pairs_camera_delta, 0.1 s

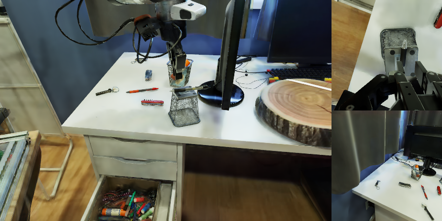R 37 -117 703, 12 81 57, -23 -53 81, 24. Camera 478, -2 -83 -56

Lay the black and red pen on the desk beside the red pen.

position x=+9 y=-2 z=-5 rotation rx=+0.9 ry=+0.1 rz=+0.2 grip=+1
